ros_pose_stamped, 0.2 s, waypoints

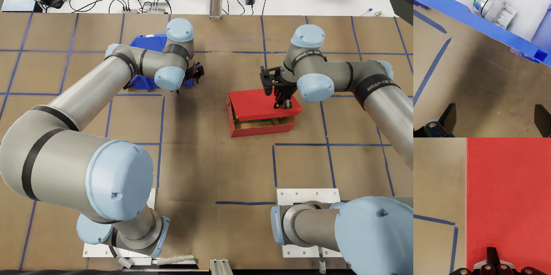R 409 -220 181, -15 -2 -99, 98 13 -15, 0. L 513 123 132, 0 1 -100, 53 -85 -1, 87. Camera 28 52 959, 31 -1 -95, 0 -100 1
right_pose: {position: {x: 0.4090, y: -0.2201, z: 0.1806}, orientation: {x: -0.656, y: -0.751, z: 0.057, w: 0.050}}
right_gripper: {position: 0.0003}
left_pose: {position: {x: 0.5133, y: 0.1231, z: 0.1322}, orientation: {x: -0.962, y: -0.274, z: 0.001, w: 0.003}}
left_gripper: {position: 0.0867}

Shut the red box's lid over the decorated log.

right_pose: {position: {x: 0.4022, y: -0.2209, z: 0.1692}, orientation: {x: -0.656, y: -0.751, z: 0.057, w: 0.049}}
right_gripper: {position: 0.0000}
left_pose: {position: {x: 0.5134, y: 0.1229, z: 0.1325}, orientation: {x: -0.962, y: -0.274, z: 0.001, w: 0.002}}
left_gripper: {position: 0.0873}
